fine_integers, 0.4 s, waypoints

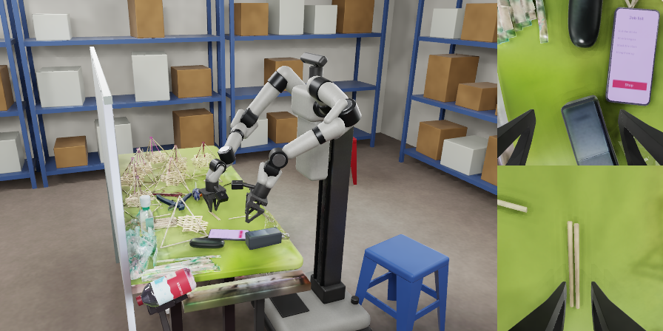R 479 57 34, -1 0 -100, 98 18 0, 21. L 426 349 130, 43 -9 -90, -33 -94 -6, 72. Camera 918 1697 849, -32 -88 -34, -94 34 0
47905,5681,3387,-20041,-24103,9,2129,42624,34933,13024,29952,-5229,7116,7174

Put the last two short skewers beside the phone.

47494,5614,810,-20067,-24125,38,2236,42612,34931,13006,29951,-5231,7111,7302
